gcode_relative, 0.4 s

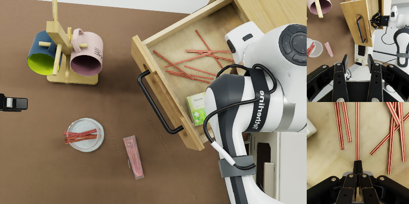R 708 -404 226, 1 0 -100, 98 -22 1, 2. L 593 67 403, 5 -86 -50, 3 -50 87, 44. Camera 553 -140 1010, 10 -8 -99, 5 -99 9

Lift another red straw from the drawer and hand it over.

T1 G91 G1 X-9.1 Y-0.3 Z52.5 A1.7 B0.1 C0.9 S0.3
T2 G91 G1 X-0.6 Y0.0 Z-0.1 A0.0 B0.0 C0.0 S44.8
